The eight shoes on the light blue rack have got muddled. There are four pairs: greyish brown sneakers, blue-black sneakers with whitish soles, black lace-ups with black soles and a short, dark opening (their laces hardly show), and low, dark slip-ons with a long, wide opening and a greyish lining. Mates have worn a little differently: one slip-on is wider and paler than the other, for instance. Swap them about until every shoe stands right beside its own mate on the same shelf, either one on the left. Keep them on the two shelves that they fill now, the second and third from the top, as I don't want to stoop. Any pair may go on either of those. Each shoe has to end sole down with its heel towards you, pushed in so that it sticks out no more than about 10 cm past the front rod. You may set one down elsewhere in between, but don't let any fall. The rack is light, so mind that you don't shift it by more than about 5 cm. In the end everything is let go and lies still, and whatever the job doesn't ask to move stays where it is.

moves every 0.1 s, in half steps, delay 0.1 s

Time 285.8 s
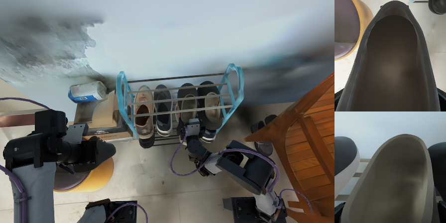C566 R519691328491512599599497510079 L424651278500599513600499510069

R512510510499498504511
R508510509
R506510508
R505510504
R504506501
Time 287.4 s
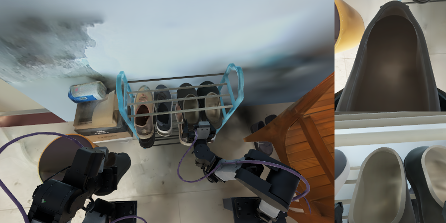C566 R528681319496513599600504504089 L442660262500596527600499503069

R543476389470478501500 L559524511541472495490
R550486414466478494500 L563524509543472492490
R551502425462474486500 L569528506545472491490
R550518430456470478500 L585538499550478490490
R553528429453468472500 L600550497555482492490
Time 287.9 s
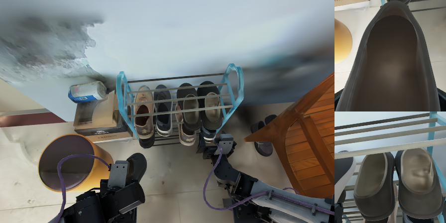C566 R540668302489522597599513508089 L457669256503591541600498497069

R557532428448462469500 L614560493559490493490
R558530423445456466500 L626564492562498490490
R569514422444450467500 L621562506563506488490
R576500418444444467500 L616558518562512490490
R576498420448446469500 L587548543551508483490
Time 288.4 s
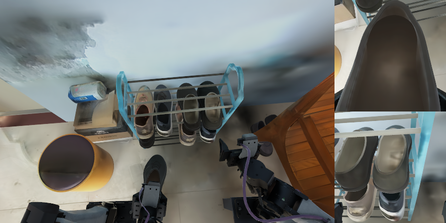C566 R560664295484542589599508514089 L480687248502579561599505489069

R561502420453444472500 L560542562545504481490
R540508429457442476500 L531514556536504483490
R528496437467442483500 L516492546532502490490
R525480450475446489500 L511478533527504497490
R527470460480448493500 L502476531526502501490
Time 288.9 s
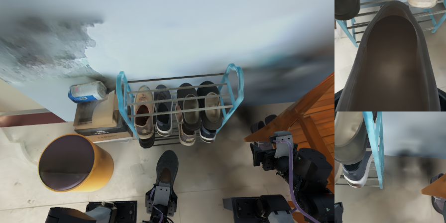C566 R586660288491564576599496514089 L490697251512571569599496488069

R530472468477462502500 L492478530526500507490
R525476474477474509500 L487478531525500508490
R487482478487472512500 L485480529525500508490
R459484483495470512500 L488482524520500507490
R445486487502470510500 L490484518516500506490
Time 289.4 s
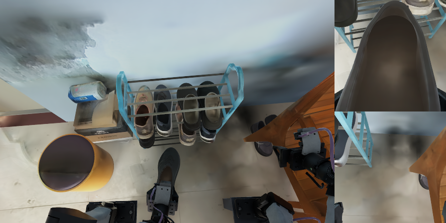C566 R603658285493577563599498513089 L490696253512568573599496487069

R447480491505474510500 L495488512512500505490
R450478494508476509500 L499492507507500501490
R453476497508478509500 L500494503
R460480497508480509500 L503496500
R470486498506486508500
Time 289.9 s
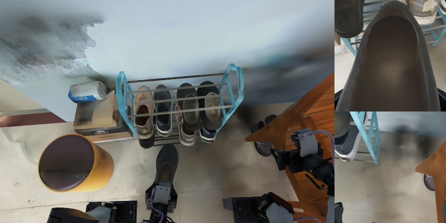C566 R599657284487577562598499521089 L489694255511563577599499487069

R482494500503492505500
R490498499
hold
hold
R504502501
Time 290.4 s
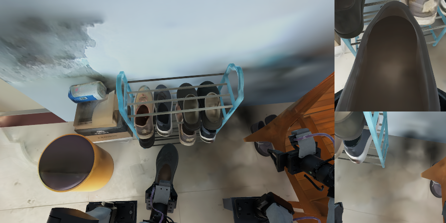C566 R595656284481575563596502526089 L489694255511563577599499487069

R504502501
R504502501
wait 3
L516516521518492497490
L529532546538486496490
L539554565549482498490
L542562571551482496490
L547556577545484494490
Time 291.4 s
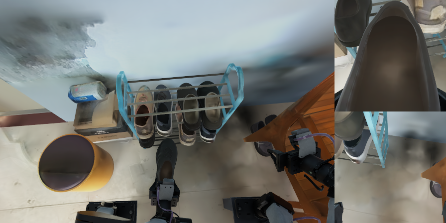C566 R595656284481575563596502526089 L491702261502551586600507493069

L549552584541486495490
L536540581531490498490
L524530573523494501490
L516520558517500502490
L512518550516502500490
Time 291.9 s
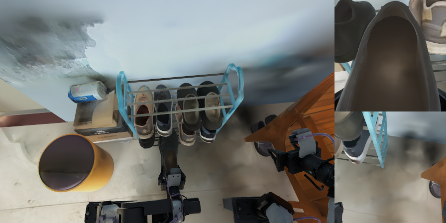C566 R596656284482575563596501526089 L497713276493537593600507505069

L505520544514502502490
L502522541513502503490
L502518541510502501490
L502514541510504501490
L503512542510504498490
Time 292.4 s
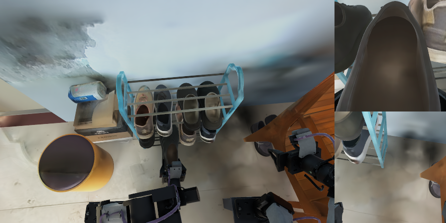C566 R596656284482575563597501526089 L498717284492533594599510505069

L505512544508504497490
L506512548508506494490
L510512550507506492490
L513518553506508490490
L518522555506510487490
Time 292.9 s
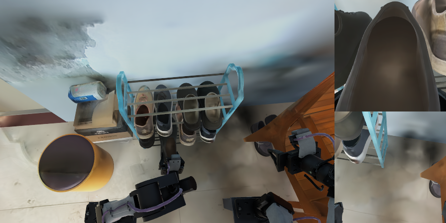C566 R596656284482575563597501526089 L496720294491529595599513506069

L524522561507512482490
L532516567510514479490
L531502569509516474490
L526498567507520474490
L520496559504522477490
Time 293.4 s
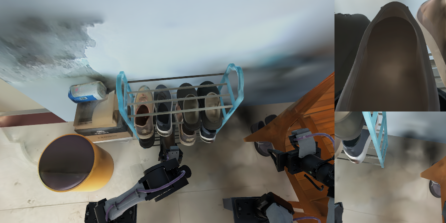C566 R596656284482575563597501526089 L495724306490525596599511508069

L518494553505522478490
L519496543506522481490
L518496537506520481490
L516500527504516483490
L516502521504514483490
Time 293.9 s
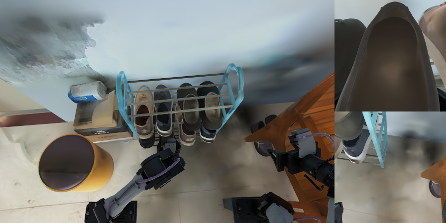C566 R596656284482575563597501526089 L494724315493525597600507505069

L515502513505514485490
L516502509505514485490
L516502506503514487522
L519502506503514487522
L517502504502514489519
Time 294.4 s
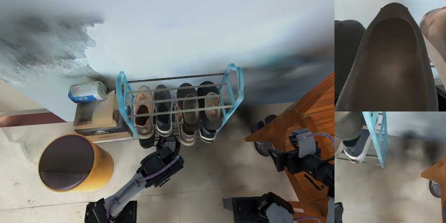C566 R596656284482575563597501526089 L493724316493523597600504506079

L517508499501516490500
L517512496498516493500
L515510495497516495500
L514504496498512496500
L511502499500508497500
